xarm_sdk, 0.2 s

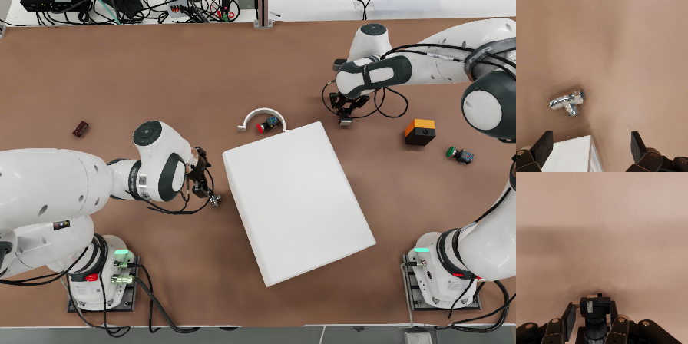R 518 -285 33, -13 0 -99, 0 -100 0, 41. L 236 194 98, 3 -22 -97, 100 9 1, 85. Camera -90 22 1040, 35 1 -94, -1 -100 -2
right.set_servo_cartesian([518.3, -285.5, 32.7, -179.9, 7.6, -0.1])
right.set_gripper_position(392)
left.set_servo_cartesian([235.6, 194.0, 98.2, 179.6, 12.9, 95.3])
left.set_gripper_position(813)

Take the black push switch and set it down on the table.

right.set_servo_cartesian([513.4, -284.5, 20.5, -180.3, 9.2, 0.9])
right.set_gripper_position(659)
left.set_servo_cartesian([206.3, 197.3, 92.2, 179.8, 8.9, 108.4])
left.set_gripper_position(814)
